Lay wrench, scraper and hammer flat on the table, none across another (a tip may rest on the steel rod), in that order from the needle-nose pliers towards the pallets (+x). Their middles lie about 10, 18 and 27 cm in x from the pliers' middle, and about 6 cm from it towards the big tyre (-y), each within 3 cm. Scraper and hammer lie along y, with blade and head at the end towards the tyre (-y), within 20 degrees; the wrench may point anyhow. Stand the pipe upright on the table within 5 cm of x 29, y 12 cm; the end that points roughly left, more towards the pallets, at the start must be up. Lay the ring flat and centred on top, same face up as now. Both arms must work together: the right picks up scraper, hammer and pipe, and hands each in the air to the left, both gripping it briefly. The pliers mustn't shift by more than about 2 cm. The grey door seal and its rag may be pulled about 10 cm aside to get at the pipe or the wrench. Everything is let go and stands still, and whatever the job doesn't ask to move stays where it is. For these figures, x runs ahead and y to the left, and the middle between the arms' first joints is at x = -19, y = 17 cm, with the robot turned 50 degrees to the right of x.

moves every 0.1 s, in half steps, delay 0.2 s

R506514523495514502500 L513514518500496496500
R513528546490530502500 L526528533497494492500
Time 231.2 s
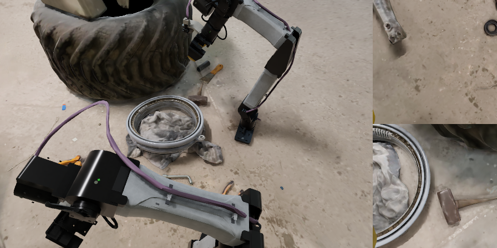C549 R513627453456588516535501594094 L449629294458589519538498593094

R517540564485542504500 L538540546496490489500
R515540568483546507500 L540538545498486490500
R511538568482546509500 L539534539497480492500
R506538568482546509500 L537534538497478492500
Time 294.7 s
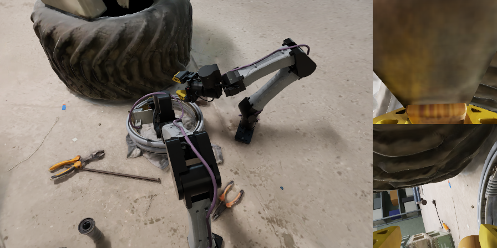C549 R494651431417527549522596483057 L473662412465541584480409536032

R533534523535472470518 L534500414466546505490
R530532517535466470518 L534508410464546505490
R528534512535464470510 L535514408462546505490
R527534509536462469500 L538518405462546505490
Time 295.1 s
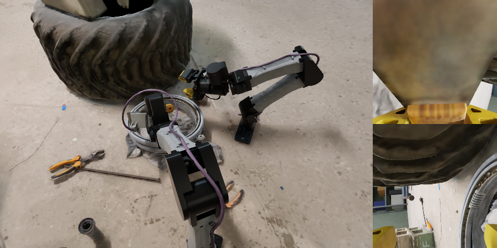C549 R500653435416529546531595498069 L476661400481553582490415552032

R526538506536460469500 L541516404462548504490
R526540506536460469500 L539510403462548504490
R527544504535458470500 L536508404464548505490
R526542502534458472500 L535502408467548504490
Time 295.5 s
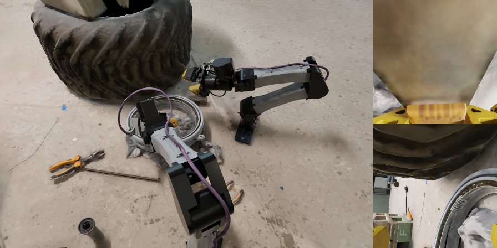C549 R505655440414531539541590518074 L480664387496568573503427568032

R527542500534456472500 L535504408469548505490
R526540497533456474500 L536506406469546505490
R524540496531454473500 L536512406467546504490
R525538495532454476500 L534512405467546504490
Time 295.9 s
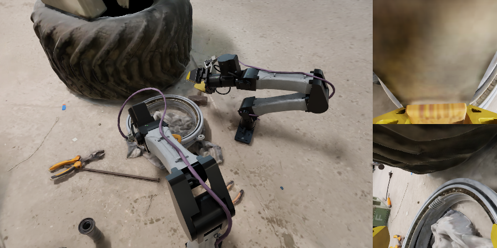C549 R510658444413536533547580537074 L483668374509581559519441578032

R525536495532454476500 L532512404468546502490
R525532495531454478500 L530516403468546502490
R524530496531454478500 L529520401465546503490
R523522498532454480500 L527522400464544505490
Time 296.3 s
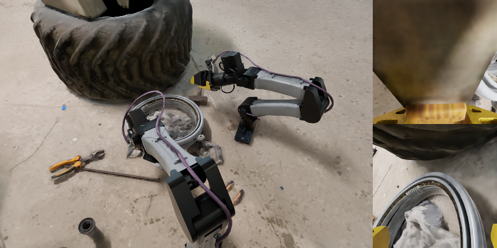C549 R515663447413543526549567556074 L487672362519589542537454581032

R521512502535454484500 L527526397462544504490
R521508502537454485500 L527530393461544503490
R522508504537454485500 L528534389459542502490
R523508503535454484500 L529538383454542502490
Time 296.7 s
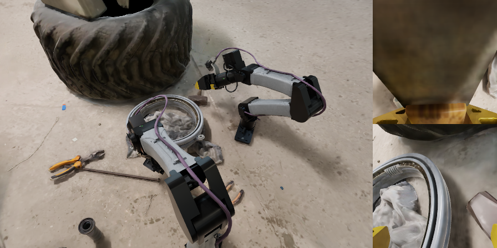C549 R520669450416551518547552571074 L490676351523594525555466577032

R524510505534456486500 L529534383454542502490
R525512504534456486500 L528532385454544502490
R527514504534456486500 L528530385454544502490
R526512506532456485500 L530528385454544502490
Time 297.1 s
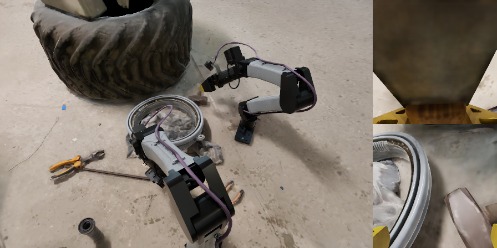C549 R524672453419558512538535586074 L493682338524597504569481570032

R528512507531458486500 L529528392457540501490
R524510505529460487500 L525524405462534501490
R519506498523468494500 L517514426470526501490
R514506498519472494500 L513514442478520500490
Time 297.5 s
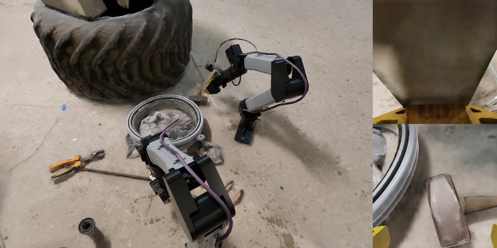C549 R529676457425565507525518595074 L497688325521596483582493557032

R513510500516476495500 L510516453482514500490
R512512504514480494500 L510518458483510498490
R509514504511486496500 L509516469487508498490
R505514503506490496500 L507514472487506498490
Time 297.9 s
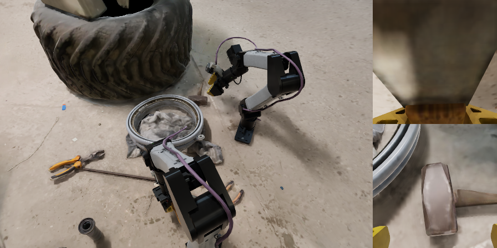C549 R531678457427568504512507599074 L498692319518595474586497550032

R504516502504494497500 L508512475487504498490
R504520502 L508510475487504498490
R502522501501498498500 L510510476488504496490
R504526497499498497500 L511510474488504496490
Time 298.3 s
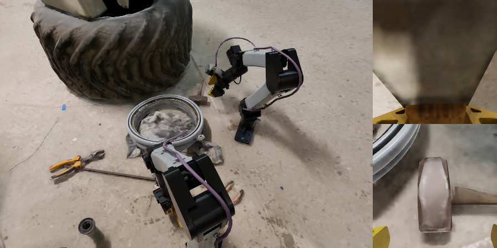C549 R531679458428569504506501600074 L498695319517595474587498549032

R503522495 L511506474488502496490
R504516493 L511502474487502496490
R504512491 L511498474487502496490
R504512488494500499500 L512496472487502496490
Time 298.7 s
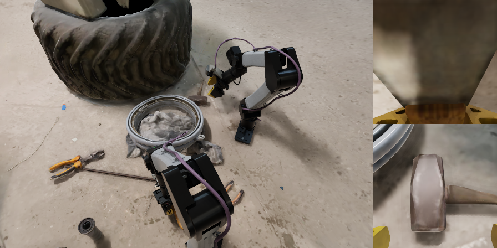C549 R531681460429570505506498600074 L498696319517595474587498549032

R504512488494500499500 L511496474488502496490
R504512488491500500500 L511496474488502496490
R503510490493500501500 L511496474488502496490
R502506492 L510494476488502496490
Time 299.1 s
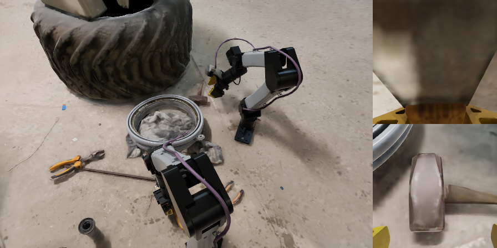C549 R531682460429570505505498600074 L498697319517595473587498549032

R502502492 L507494481492502498490
R500498496 L505496489
R499496497 L503498495
R498496499
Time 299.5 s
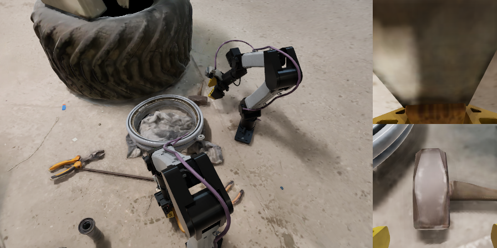C549 R532683459429571504505500600074 L499696316518593469588499548032

R498496499
R498496499
hold
hold
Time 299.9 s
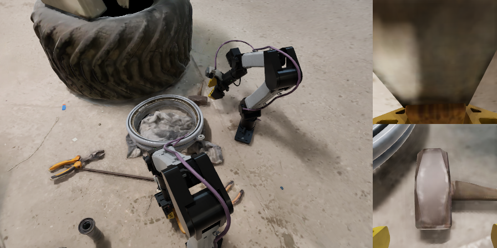C549 R532683458429570503505501600074 L499696315518593468588500547032

hold
R490514497 L499506502
R484528492 L499512502
R479540492501502498500 L499518502
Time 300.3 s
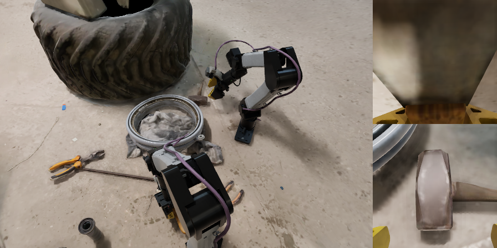C549 R531683458429570503505501600074 L499696315518593468588500547032

R478542496 L496522507
R480538508505506498500 L495524511
R485538517506506496500 L495524511
R488538521506506496500 L495520511502500501514
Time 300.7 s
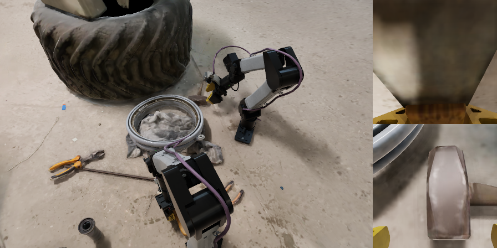C549 R529688455428569500503503600074 L500697314518593467588500547032

R488538521508506497500 L496514509502500501513
R487536518508506497500 L496500509502500501512
R488534516508504497500 L495486511
R488528519509504496500 L495472511
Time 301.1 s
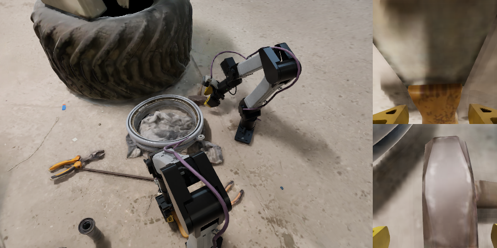C549 R527694455428569500505505600074 L500699314518593467588500547043

R490524520509504496500 L495462511
R492518516509504496500 L494462513
R495512515508504497500 L496464509
R498508513508504497500 L496468507
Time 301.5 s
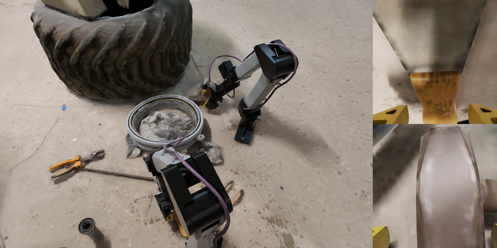C549 R526698455428569501505504600074 L499696315518593467588500547043

R499508511506504496500 L496470507
R501508507504504496500 L496472509
R501508507504502496500 L496474509
R502508505 L496474509
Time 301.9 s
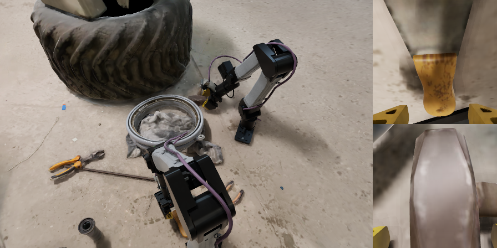C549 R525698456427569502505502600074 L499692315518592467588500547043

R501506503 L496476509
L496482509
L496488509
R500500500500500500460 L495492511
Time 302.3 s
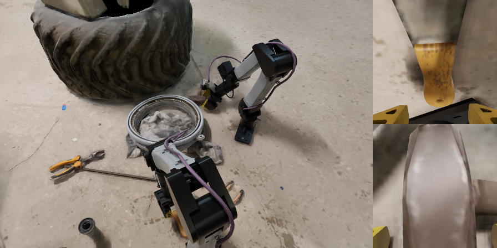C549 R525699457429570504506501600074 L499690314519592466588500547043

R500500500500500500460 L494492513
R500498500498500499460 L494492513505500503500
R500498500500500500460 L495494511
R500498500500500500460 L496496507
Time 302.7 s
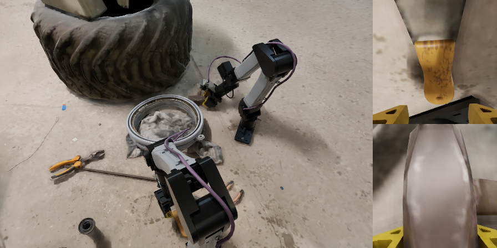C549 R525700457429570504506500600041 L499689315518592466588500547043

R500498500500500500460 L498498504
hold
hold
hold
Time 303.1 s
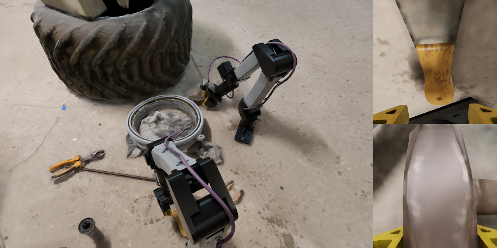C549 R525700457429570504506500600041 L499688316518593468588500547043

hold
R500470500 L497486514504490500536
R500442500 L497472528509482500536
R498416495 L497462538512474499520
R488394496503498508490 L500458540513468497500
R473374496509496518490 L504458538511464496500
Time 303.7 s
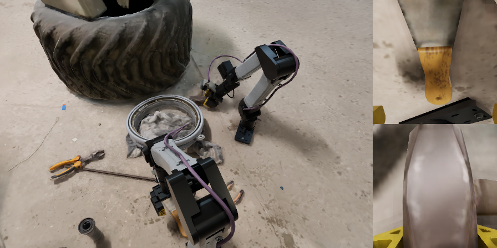C549 R528699455433574504508502600041 L498686319517594471587500549079

R459356497515494528490 L504458538510462494500
R447346494521492535490 L504458538510462494500
R444364506522492538490 L505472525505470494500
R444366501521492539490 L505474525505470494500
